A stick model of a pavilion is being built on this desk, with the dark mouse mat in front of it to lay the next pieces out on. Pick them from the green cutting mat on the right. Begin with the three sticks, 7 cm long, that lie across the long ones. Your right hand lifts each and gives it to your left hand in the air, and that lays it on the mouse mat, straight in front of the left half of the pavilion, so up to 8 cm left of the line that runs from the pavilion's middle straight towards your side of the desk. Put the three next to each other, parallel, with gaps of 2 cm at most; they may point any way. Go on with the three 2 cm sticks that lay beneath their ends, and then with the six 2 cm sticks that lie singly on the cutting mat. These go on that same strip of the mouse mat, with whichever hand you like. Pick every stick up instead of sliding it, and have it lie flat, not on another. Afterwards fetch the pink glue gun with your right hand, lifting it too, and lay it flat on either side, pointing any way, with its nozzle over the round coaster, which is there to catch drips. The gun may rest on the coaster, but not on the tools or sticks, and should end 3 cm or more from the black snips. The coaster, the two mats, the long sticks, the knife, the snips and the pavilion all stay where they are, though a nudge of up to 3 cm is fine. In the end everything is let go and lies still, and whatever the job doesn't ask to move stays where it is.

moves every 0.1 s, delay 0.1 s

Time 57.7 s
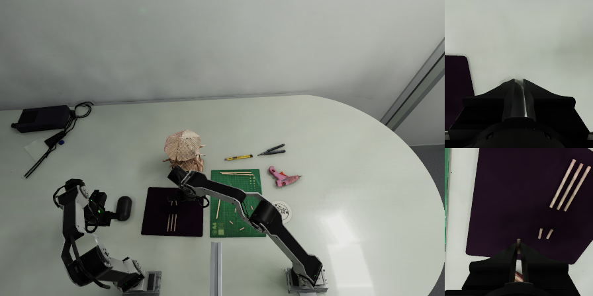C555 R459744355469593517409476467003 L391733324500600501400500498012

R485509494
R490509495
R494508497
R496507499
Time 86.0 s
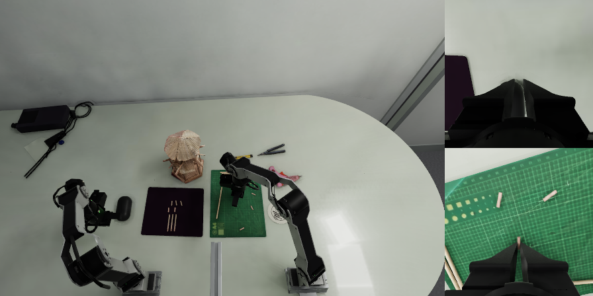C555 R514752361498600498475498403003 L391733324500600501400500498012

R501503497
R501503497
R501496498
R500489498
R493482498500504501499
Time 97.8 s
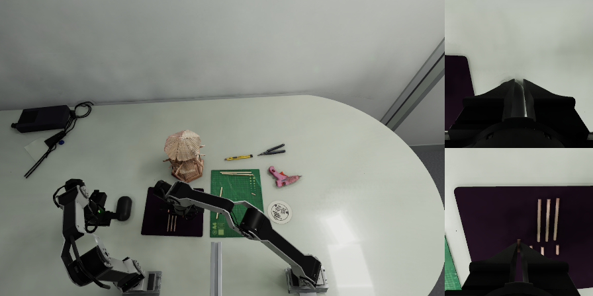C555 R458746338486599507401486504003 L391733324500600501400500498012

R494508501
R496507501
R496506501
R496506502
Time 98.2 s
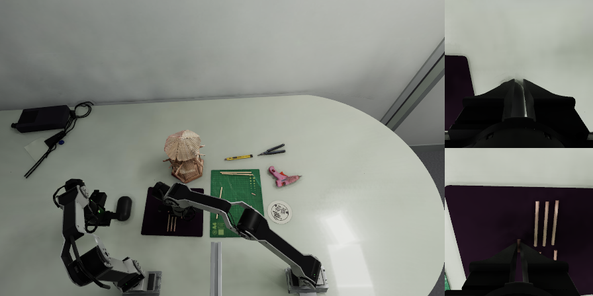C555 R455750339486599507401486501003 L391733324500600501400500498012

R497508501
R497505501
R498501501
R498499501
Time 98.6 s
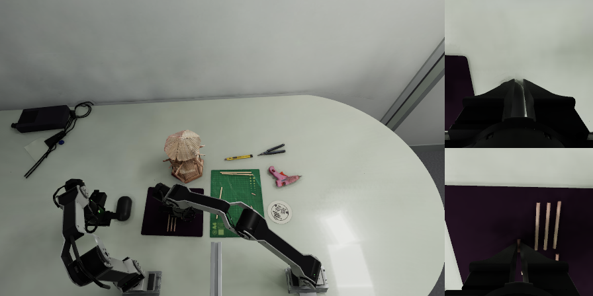C555 R455752339486599507401486501003 L391733324500600501400500498012

R498499501
R498499501
R498499501
R498499501
R498499501
hold
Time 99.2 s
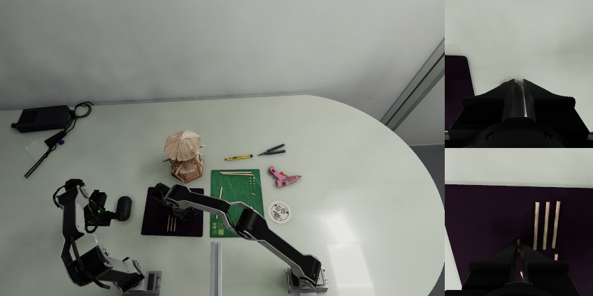C555 R455752339485599507401485500003 L391733324500600501400500498012

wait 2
R500499500500499500514
R500500500500499500510
R500500500500500500507
hold
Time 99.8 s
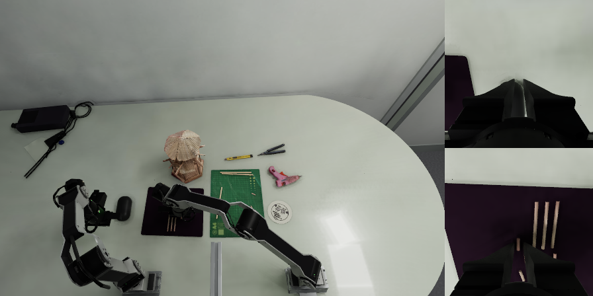C555 R454752339485599507401485499012 L391733324500600501400500498012

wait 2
R500495500
R500491500
R508484500
R515477502500499500500
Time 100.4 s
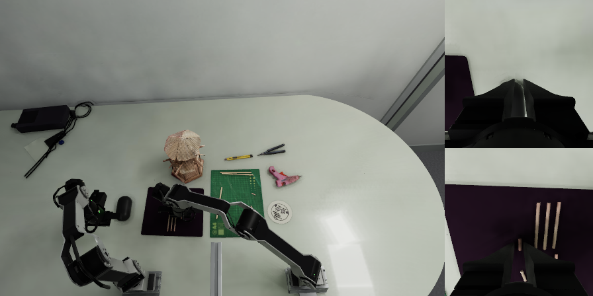C555 R455752339486599507401486499012 L391733324500600501400500498012

R526477504500497499500
R534483505499496499500
R539489507499496498508
R539491507500496499508
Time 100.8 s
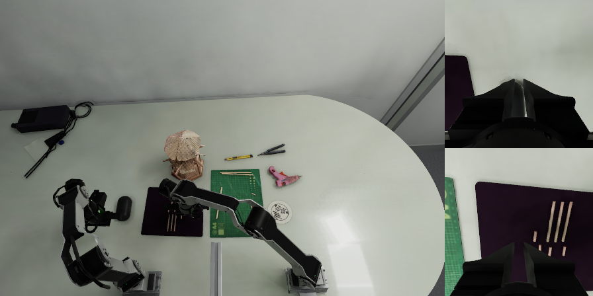C555 R464745339487599505401487493014 L391733324500600501400500498012

R538492507500496499505
R539493506499496499500
R539494506499497499500
R540495507500497499500
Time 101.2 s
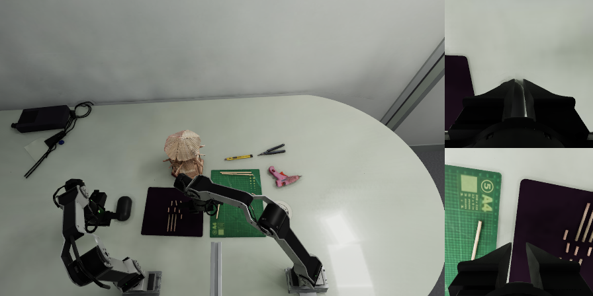C555 R476743341489599504402489486020 L391733324500600501400500498012

R540496506500496499500
R540497506500496498500
R540498506499497498500
R539499507500497499500
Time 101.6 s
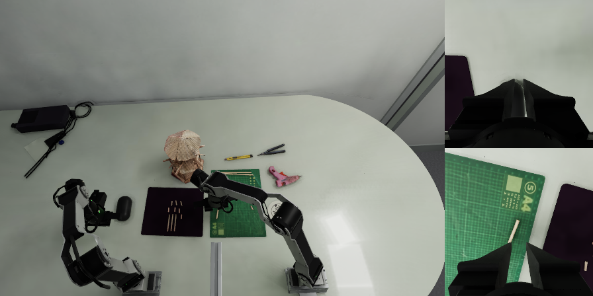C555 R490742342491600502403492478020 L391733324500600501400500498012

R539500507500497499500
R540501506500497499500
R540501506500497498500
R540502506499497498500
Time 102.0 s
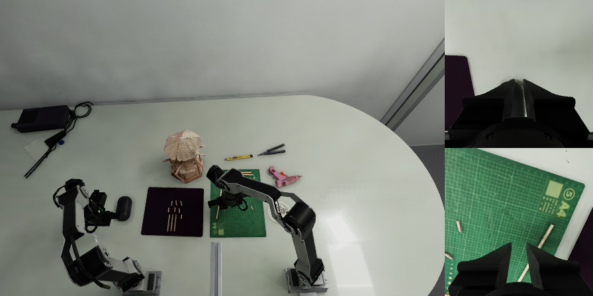C555 R506743345494600501405494470020 L391733324500600501400500498012

R526501504
R523503504500500500500
R522503504501498500500
R524504503500498499500
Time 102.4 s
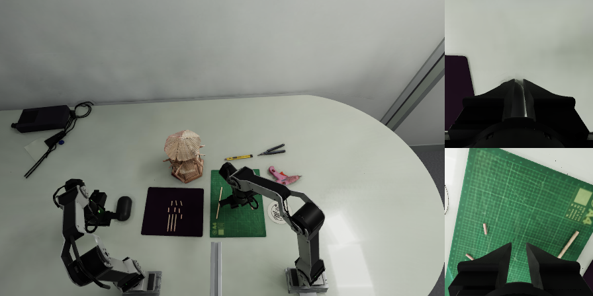C555 R515744346495600500406495466020 L391733324500600501400500498012

R517502503
R513504503500500499500
R511506503
R511507502500499499500
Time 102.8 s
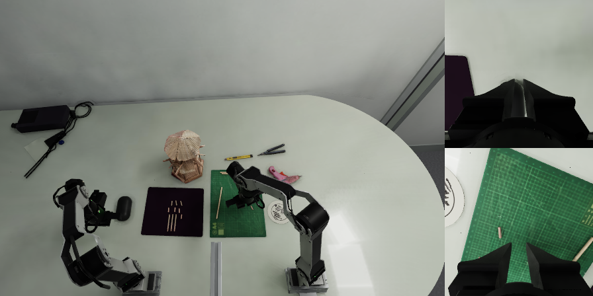C555 R521745347496600499407496464020 L391733324500600501400500498012

R510506502
R509506502500499499500
R509506502
R509506501
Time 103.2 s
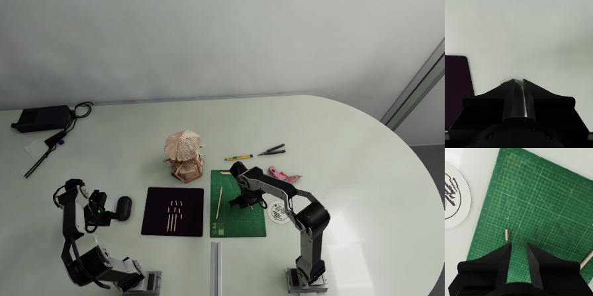C555 R524747348496600499407496462020 L391733324500600501400500498012

R507505501500499499500
R505503501
R503502501
R502502500
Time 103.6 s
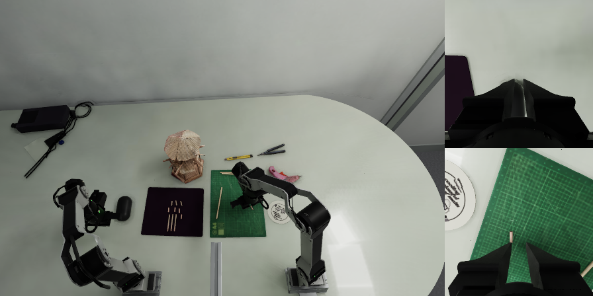C555 R525748348497600499408497461020 L391733324500600501400500498012

R502502500
R502501501
hold
hold
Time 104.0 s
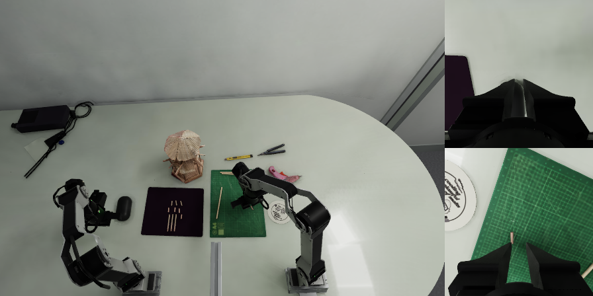C555 R525748348497600499408497461020 L391733324500600501400500498012

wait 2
R505503500
R509505500
R509508499
R505510499
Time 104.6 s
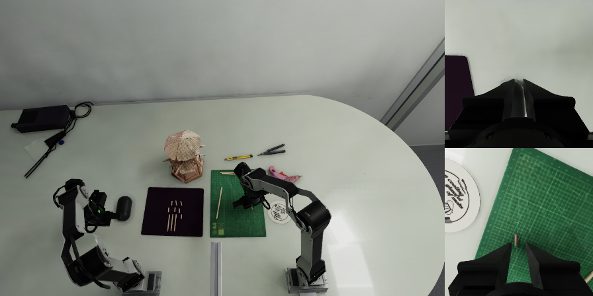C555 R527750348497600499408497461020 L391733324500600501400500498012

R501509499
R501508498
R500505499500501500480
R500502499500501500480
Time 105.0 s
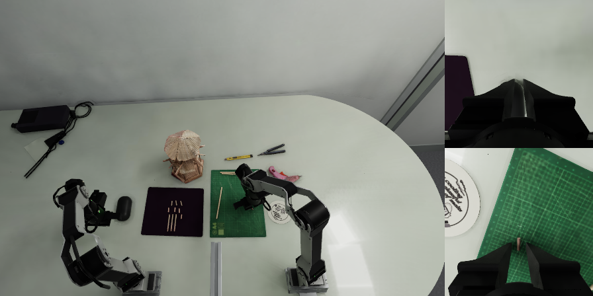C555 R528752348497600500408497461015 L391733324500600501400500498012

R500501498499500500492
R502501498
R502501498
R501501498
R501495499
R501489499
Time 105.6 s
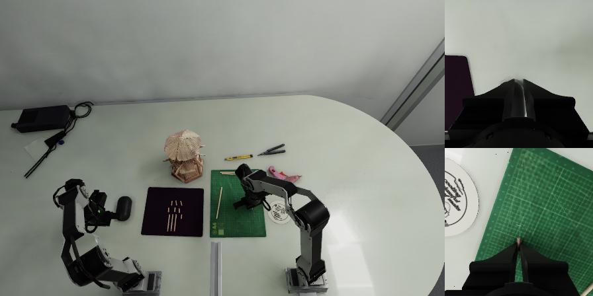C555 R528752348496600500408496461003 L391733324500600501400500498012

R492482498500502500498
R482477500502503501498
R469478499503503503499
R461482496502503503498
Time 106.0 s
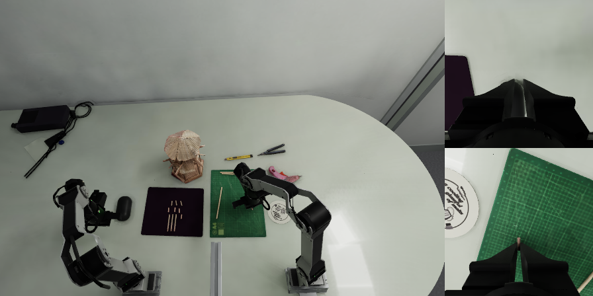C555 R526748347498600498406497466003 L391733324500600501400500498012

R457487494501502503498
R456490492501502503498
R457494491501503503498
R457495491501503503498
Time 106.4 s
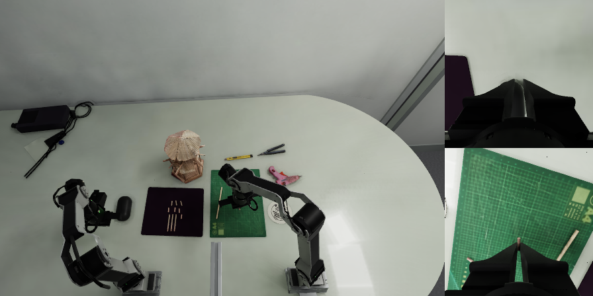C555 R514744345495600501404496472003 L391733324500600501400500498012

R456495491500502503499
R456495490500502503499
R456497490500503502499
R457498490500503502499
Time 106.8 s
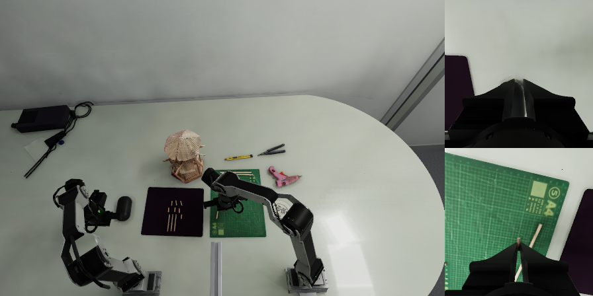C555 R498742342492600502402493480003 L391733324500600501400500498012

R457499490500503502498
R457499490500503502498
R457499490501503503498
R457500489501503503498
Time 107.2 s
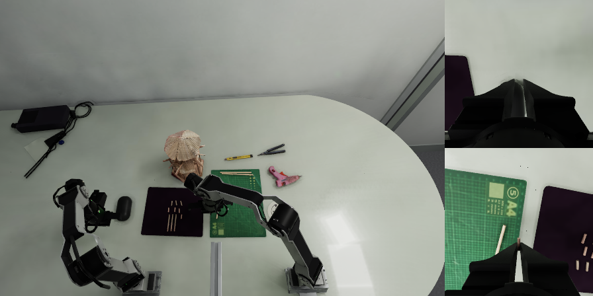C555 R485742339490599503401491486003 L391733324500600501400500498012

R458501489500503502498
R458503489500503502498
R458505490501503502498
R461506490501503502498
